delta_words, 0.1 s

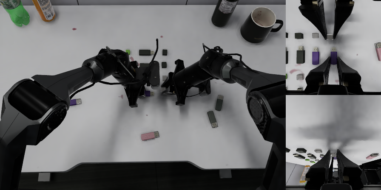R 92 836 351, -51 86 2, -2 1 -100, 17. L 14 838 341, 34 94 -1, -1 -1 -100, 18. Camera 852, 2 93 37, 100 -2 0

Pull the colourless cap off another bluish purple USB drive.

R right 7 down 2 near 6 tipnear 1 ccw 1 tipright 1 close 9 L up 2 away 2 tipaway 1 ccw 1 close 13
